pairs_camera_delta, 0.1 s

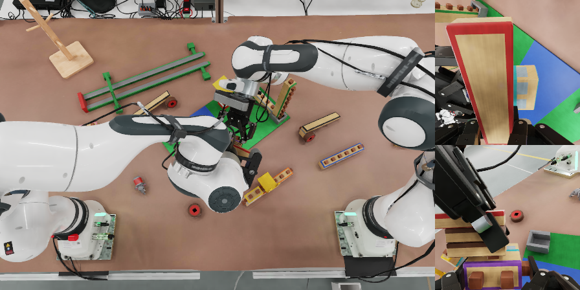R 43 -6 921, -28 91 31, -82 -39 41, 75. L 25 -7 879, 1 -33 94, -28 90 32, 32. Camera 1036, -1 -35 -94

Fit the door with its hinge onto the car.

R: position x=-1 y=+0 z=+1 rotation rx=+0.1 ry=+0.0 rz=+0.0 grip=-40 | L: position x=+1 y=-1 z=+3 rotation rx=-0.2 ry=-0.1 rz=-0.1 grip=-32
